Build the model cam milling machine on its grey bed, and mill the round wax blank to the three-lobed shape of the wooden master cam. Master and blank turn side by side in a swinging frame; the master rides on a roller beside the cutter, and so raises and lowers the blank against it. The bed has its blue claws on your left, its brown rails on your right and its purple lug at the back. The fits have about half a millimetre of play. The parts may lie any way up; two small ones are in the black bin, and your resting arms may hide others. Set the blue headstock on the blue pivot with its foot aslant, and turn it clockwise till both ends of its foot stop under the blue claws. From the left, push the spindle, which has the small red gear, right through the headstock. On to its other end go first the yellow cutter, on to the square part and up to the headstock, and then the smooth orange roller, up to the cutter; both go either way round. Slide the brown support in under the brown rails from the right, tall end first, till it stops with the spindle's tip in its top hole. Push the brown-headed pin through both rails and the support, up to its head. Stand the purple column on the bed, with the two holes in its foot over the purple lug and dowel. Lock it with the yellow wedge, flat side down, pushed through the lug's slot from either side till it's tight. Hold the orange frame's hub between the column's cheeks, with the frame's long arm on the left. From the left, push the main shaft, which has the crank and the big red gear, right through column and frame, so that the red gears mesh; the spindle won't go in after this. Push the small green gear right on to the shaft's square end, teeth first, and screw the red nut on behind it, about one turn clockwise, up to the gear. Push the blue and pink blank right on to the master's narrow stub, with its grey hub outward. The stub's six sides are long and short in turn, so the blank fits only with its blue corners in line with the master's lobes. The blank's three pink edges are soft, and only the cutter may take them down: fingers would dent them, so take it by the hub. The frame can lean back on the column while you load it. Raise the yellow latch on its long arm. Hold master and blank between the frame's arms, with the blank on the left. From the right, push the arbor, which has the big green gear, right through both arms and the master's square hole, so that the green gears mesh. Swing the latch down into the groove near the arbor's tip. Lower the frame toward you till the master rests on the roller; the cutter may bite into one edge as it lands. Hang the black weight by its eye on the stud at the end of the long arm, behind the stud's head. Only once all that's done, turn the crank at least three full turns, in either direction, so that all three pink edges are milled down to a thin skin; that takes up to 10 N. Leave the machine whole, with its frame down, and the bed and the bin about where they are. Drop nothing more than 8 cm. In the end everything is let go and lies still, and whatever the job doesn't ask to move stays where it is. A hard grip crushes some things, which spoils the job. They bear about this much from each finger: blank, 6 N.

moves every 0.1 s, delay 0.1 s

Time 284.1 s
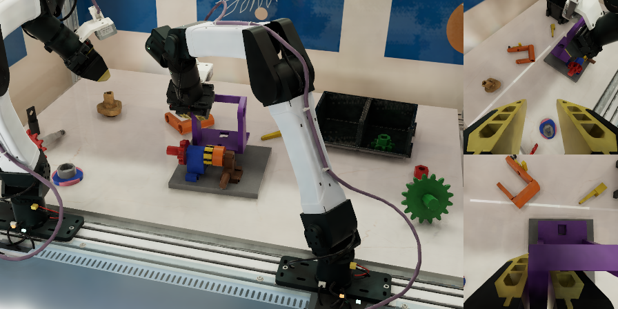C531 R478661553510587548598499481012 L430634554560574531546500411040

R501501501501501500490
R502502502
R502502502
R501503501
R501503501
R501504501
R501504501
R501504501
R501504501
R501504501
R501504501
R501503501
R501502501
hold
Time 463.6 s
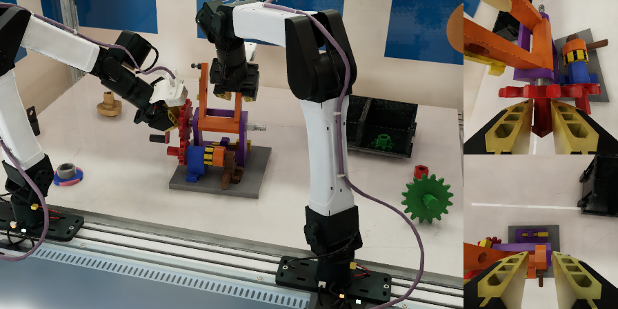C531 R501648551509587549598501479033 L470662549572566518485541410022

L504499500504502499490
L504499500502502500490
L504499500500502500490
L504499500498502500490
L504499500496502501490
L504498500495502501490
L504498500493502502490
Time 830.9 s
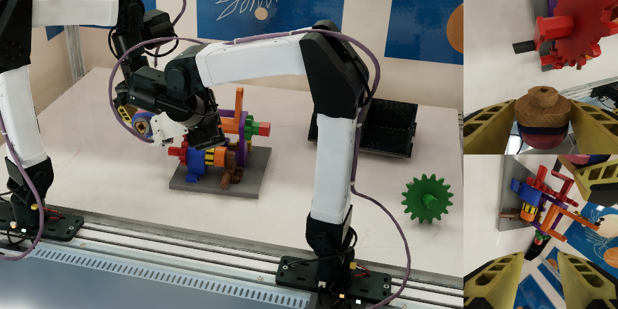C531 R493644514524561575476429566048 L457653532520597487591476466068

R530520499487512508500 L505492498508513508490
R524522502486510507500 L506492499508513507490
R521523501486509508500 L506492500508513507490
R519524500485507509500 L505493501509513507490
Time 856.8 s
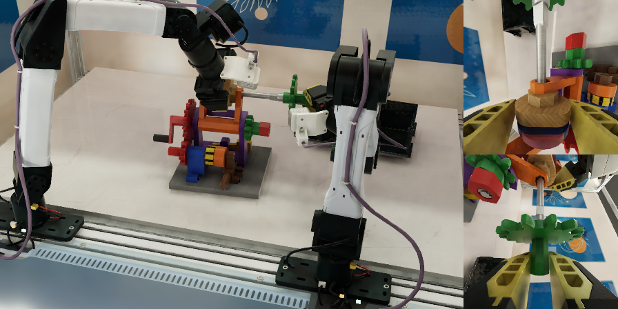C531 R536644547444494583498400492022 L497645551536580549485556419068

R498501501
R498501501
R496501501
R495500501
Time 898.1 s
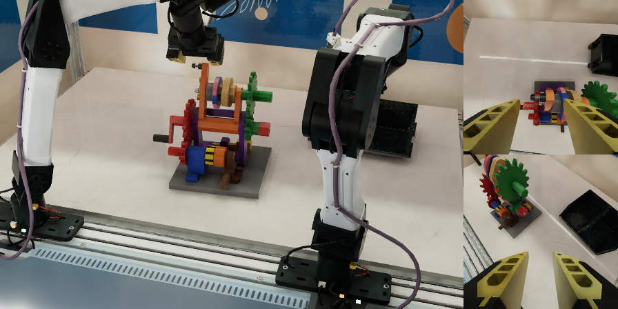C531 R548635521463574555584501555033 L481629559509581558599501484060

L501503500
L501503500
L501505501
L501506502
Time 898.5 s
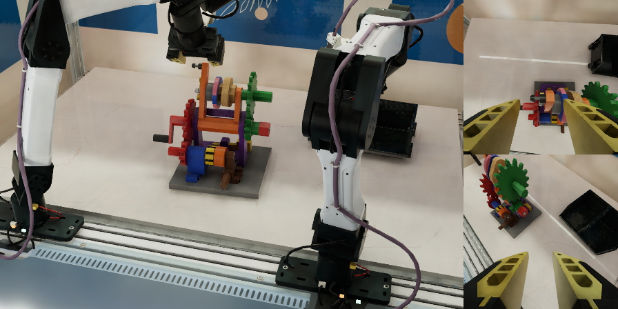C531 R548635521463574555584501555033 L481629559509581558599501484060

L502506503
L503506503
L503507503499503499500
L504509504499503499500
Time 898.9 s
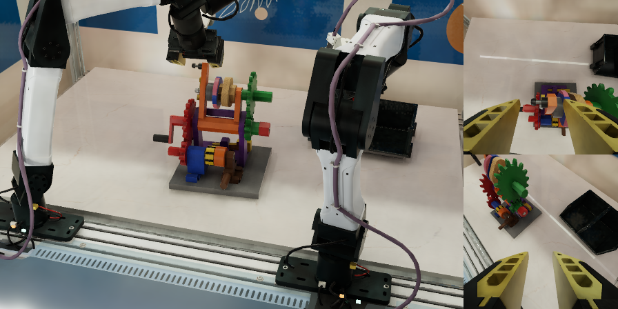C531 R548635521463574556584501555033 L481631561508581558599501484060

L504508503499503499500
L505504502499503499500
L506503500499503499500
L505504500498503499500
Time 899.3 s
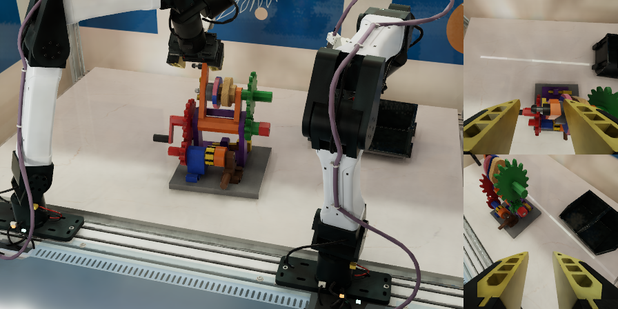C531 R548635522463574556584500555033 L481633562509580559599501484060

L504505499498503499500
L503505499498503500500
L504504498498503500500
L504502497498503499500
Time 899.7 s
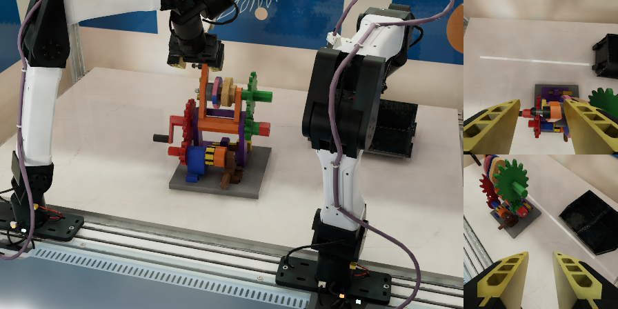C531 R548635522463574556584500555033 L481633563509580559599501484060

L504502497498503499500
L504502497498502499500
L503501498
L502501498
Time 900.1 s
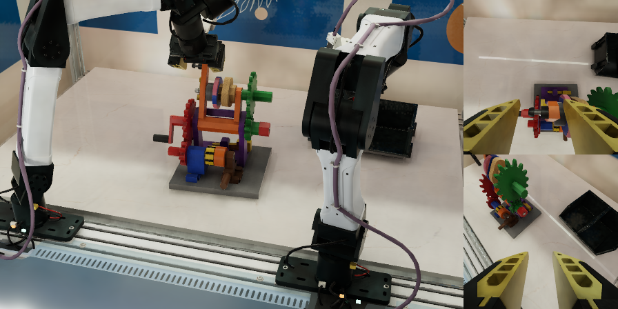C531 R548635522463574556584500555033 L482634562510581558599500483060

hold
hold
hold
hold
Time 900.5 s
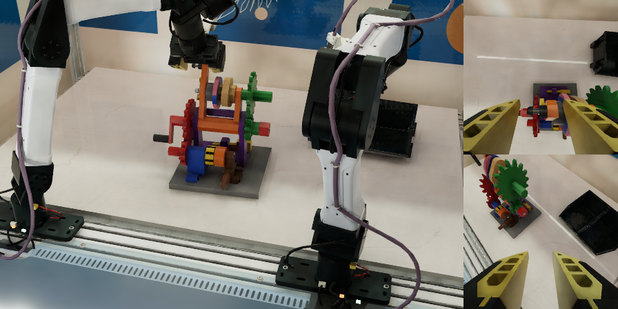C531 R548635522463574556584500555033 L482634562511581557598500482060

L500499500500500501495
L500499500500500501495
L500499500500500500494
L500499500500500500494
L500499500500500500494
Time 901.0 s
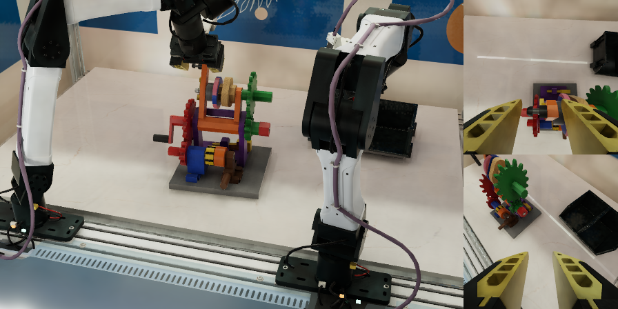C531 R548635522463574556584500555033 L482634562511581557598500482053

L500499500500500500494
L500499500500500500494
L500499500500500500494
L500499500500500500494
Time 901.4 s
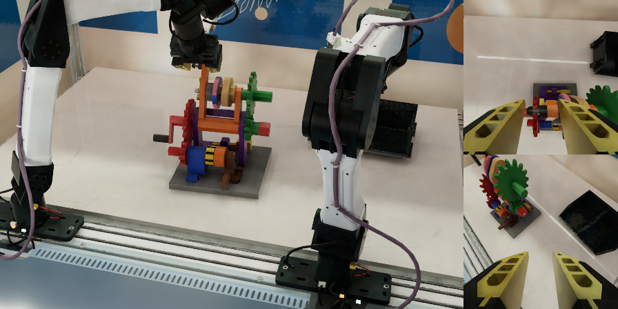C531 R548635522463574556584500555033 L482634562511581557598500482043

L500499500500500500494
L500499500500500500494
L500500500500500501494
L500500500500500501494
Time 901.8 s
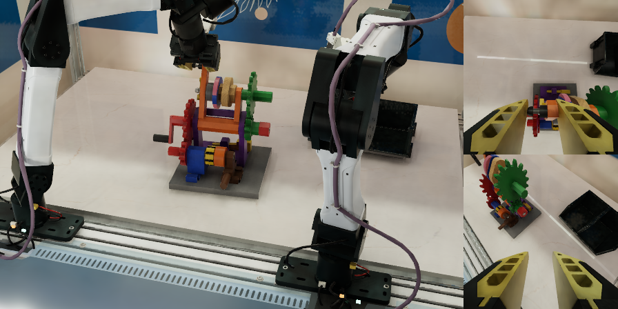C531 R548635522463574556584500555033 L482634562511581557598500482036

L500501500500500501494
L500501500500500501495
L500501500500500500495
L500501500500500500507
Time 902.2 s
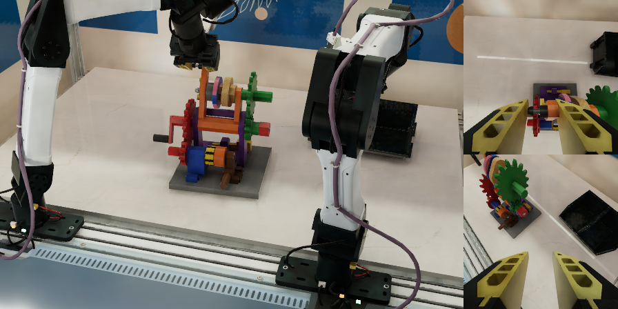C531 R548635522463574556584500555033 L482634562511581557598500482035

hold
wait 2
L497489492504499498500
L494478483508498495500
L490477475510498494500
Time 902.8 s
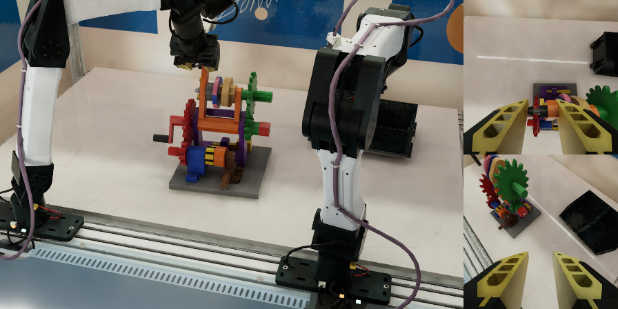C531 R548635522463574556584500555033 L482633561510581558598500482036

L488478467511498494500
L488482465513497492500
L489487466514496492500
L489492466514496491500
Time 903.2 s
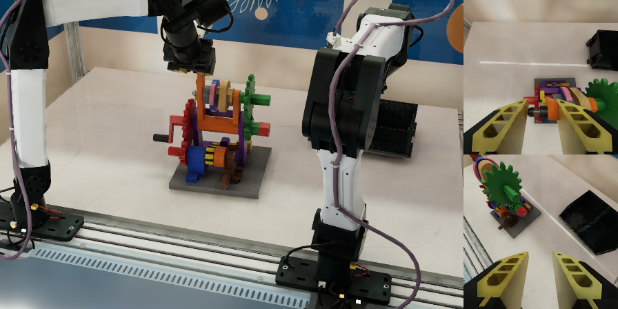C531 R548635522463574556584500555033 L479631549512575565598501480036

L489496466514496491500
L489501468514496490500
L490504468514496490500
L491509471514496490500
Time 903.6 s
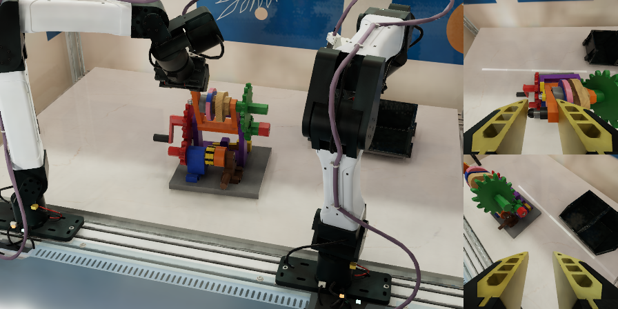C531 R548635522463574556584500555033 L477634538514568572598502480036

L492512472514496490500
L493519476513496491500
L495525478512496493500
L497522484510497493500
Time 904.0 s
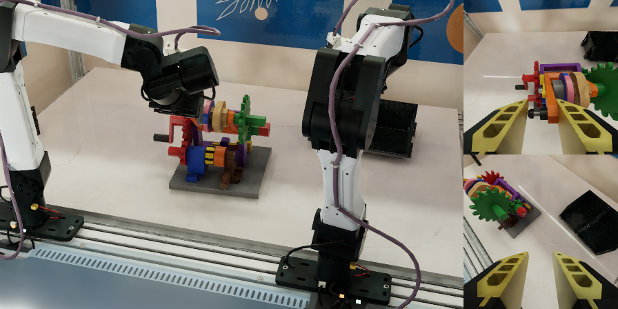C531 R548635522463574556584500555033 L475641529515558580598502480036

L498525485510497493500
L498529485510498494500
L498527487508498495500
L498527491506499496500
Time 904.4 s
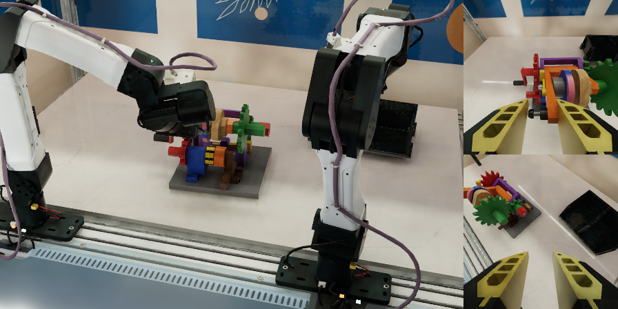C531 R548635522463574556584500555033 L474647525516549586598501481036

L498525494505499496500
L498526494505499496500
L499525495504499497500
L498523496503499498500
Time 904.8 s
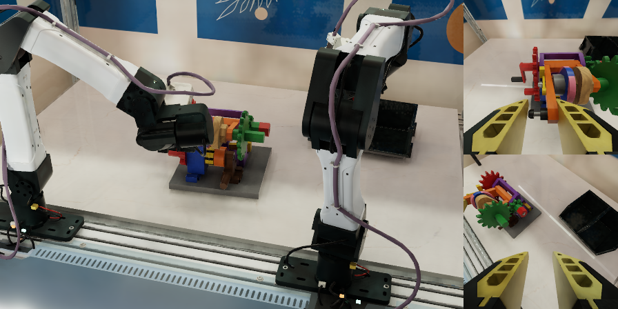C531 R548635522463574556584500555033 L474653523517544588598500481036

L498521498
L498520499
L498521499502499499500
L497521500
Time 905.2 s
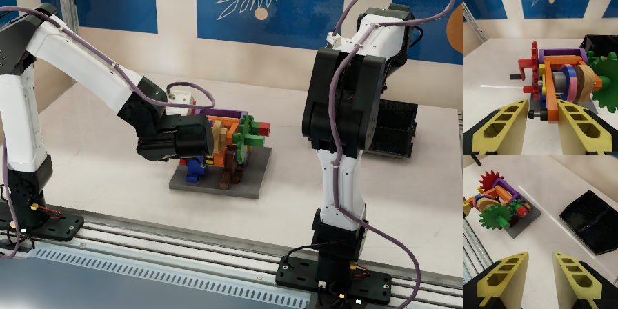C531 R548635522463574556584500555033 L474655522517543589598500481036

L497519500
L497515500
L497512500
L497511500
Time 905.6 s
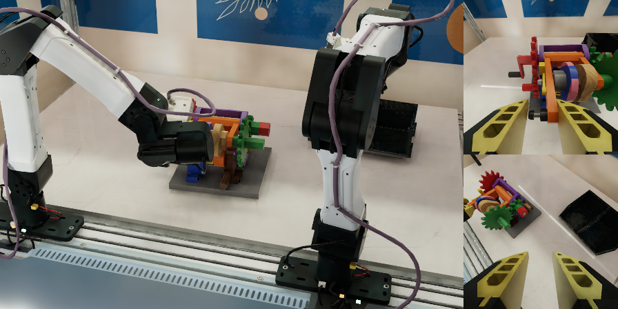C531 R548635522463574556584500555033 L474658522517542589598500481036

L497511500
L497510500
L497509501
L497506501
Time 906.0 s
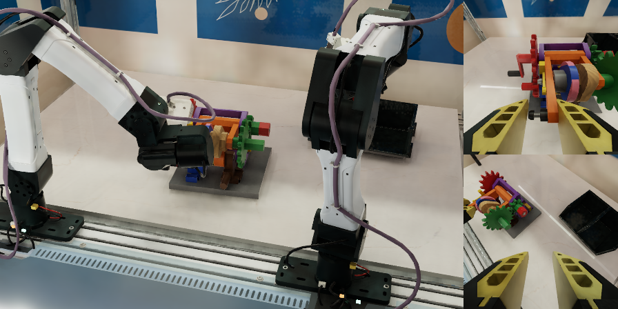C531 R548635522463574556584500555033 L474659522517541589598499481036

L497504501
L497502501
L497502501
L497502501
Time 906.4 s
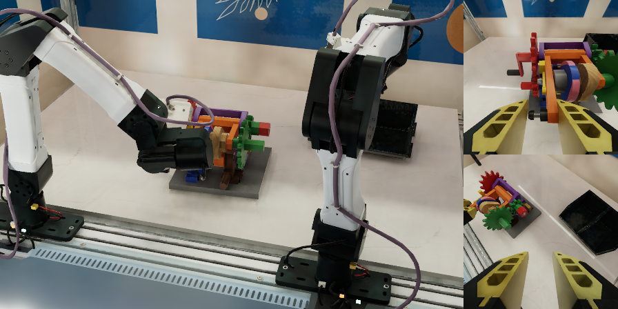C531 R548635522463574556584500555033 L474660522518541590598498481035

L498501500
L498501500
hold
hold
hold
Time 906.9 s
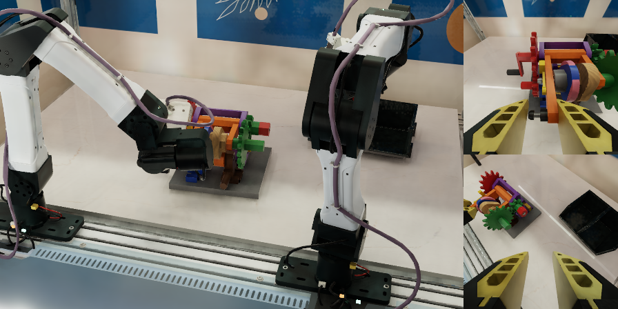C531 R548635522463574556584500555033 L474660522518541590598498482035

L499500500500500501521
L500500501500500500521
L501499501501501501512
hold
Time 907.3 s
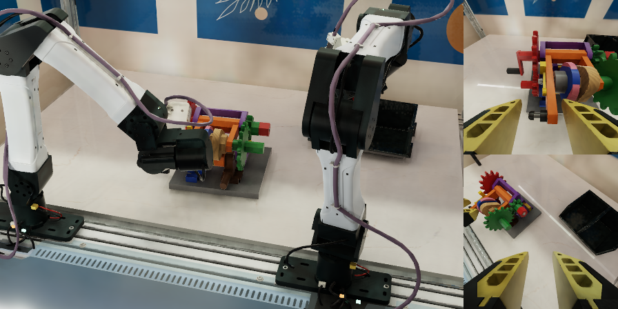C531 R548635522463574556584500555033 L473661522517541590598496483055

L502498500
L503497500
L503497500
L503497500
L502497500
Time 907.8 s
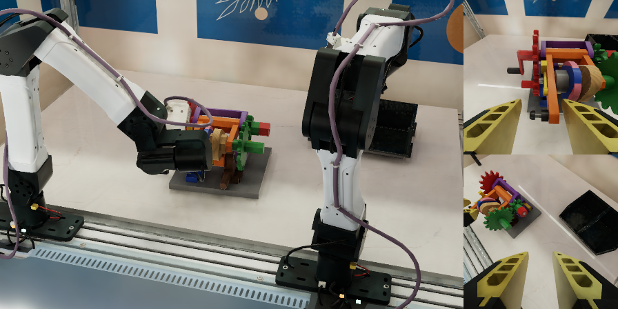C531 R548635522463574556584500555033 L473661522517541590598496483055

L502497500
L501498500
L501497500
L500498500
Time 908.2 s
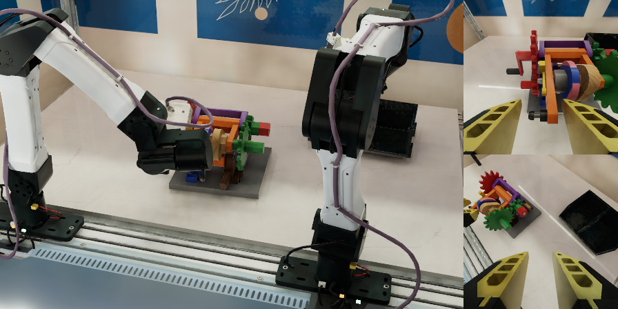C531 R548635522463574556584500555033 L474661522518541589598498481055

L500498500
L500498500
L500498501
L500498501
L500498500
L500498500
L500498500
L500498501
L500498500
L500498500
L500498500
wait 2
L500487490499499499500
L500477480499498498500
L496455482498496497500
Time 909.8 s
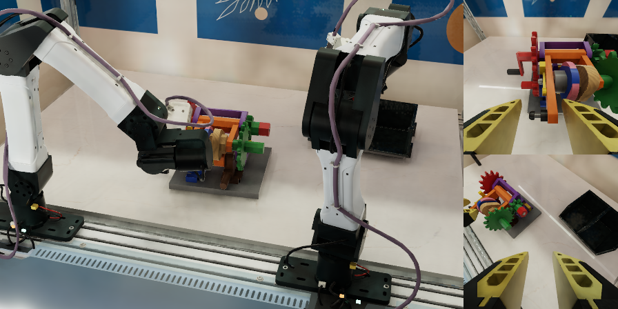C531 R548635522463574556584500555033 L474659521518541590598497482055

L488443491498493498500
L477454514498488503500
L471466529498485505500
L468478540497483508500
